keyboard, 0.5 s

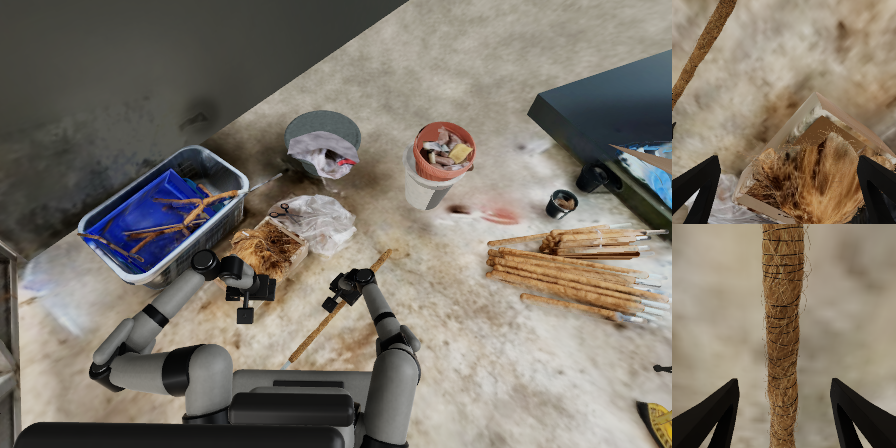R 68 1339 573, 1 100 0, -76 1 65, 58. L -212 1088 462, 1 100 2, -100 1 0, 89. Camera 1376, 2 83 56, 100 -3 0

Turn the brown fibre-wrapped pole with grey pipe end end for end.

R> f9 z2
